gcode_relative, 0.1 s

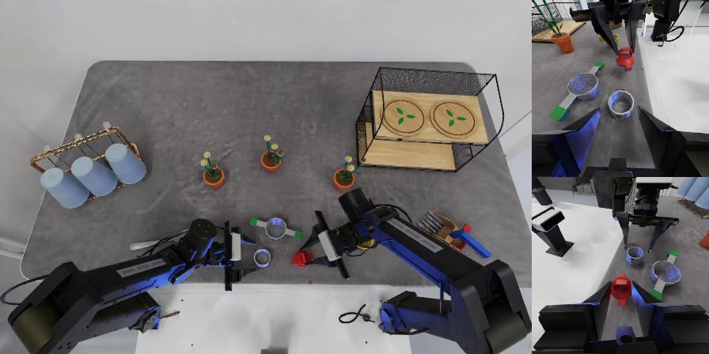R 143 -92 71, -28 76 -59, 94 33 -2, 31. L 147 42 38, 7 -82 -56, -100 -7 -2, 63. Camera -7 2 887, 41 1 -91, 1 -100 -1

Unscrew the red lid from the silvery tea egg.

T1 G91 G1 X-0.7 Y-4.1 Z-3.5 A0.1 B-0.1 C-0.6 S0.0
T2 G91 G1 X-0.4 Y1.9 Z1.6 A0.0 B0.0 C0.0 S64.2
